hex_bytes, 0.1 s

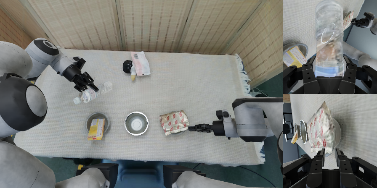R 281 804 128, -83 55 6, 55 83 -4, 22. L -240 683 293, 71 43 -56, 59 -79 14, 52. Camera 875, 1 92 38, 100 -1 0

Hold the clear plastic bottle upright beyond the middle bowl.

7FE7FB7FF8027F77FABD583A84F84F78D82E734DAA
